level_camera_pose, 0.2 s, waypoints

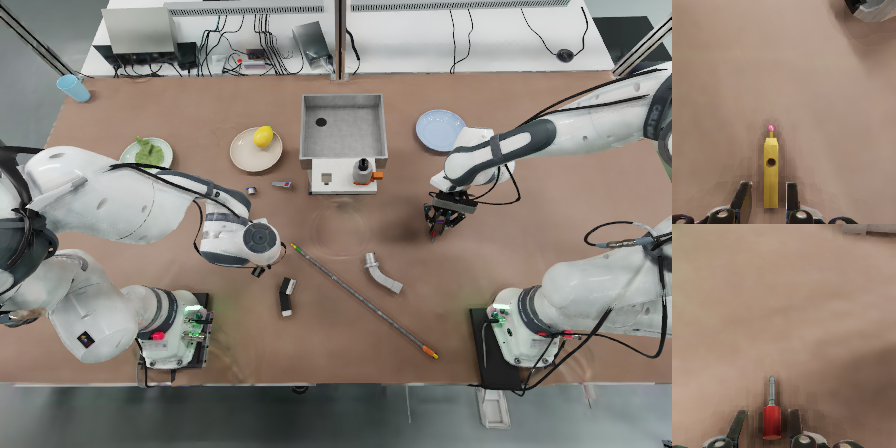R 334 917 321, -14 82 -56, -97 1 25, 27. L -236 920 218, -20 98 8, 40 0 91, 22. Camera 937, -1 94 35, 100 1 0
R583729330486582444403501525027 L441730305480598508540500591022

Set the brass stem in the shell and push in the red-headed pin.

R583729330487581444403501524028 L441730305481598508540500592022
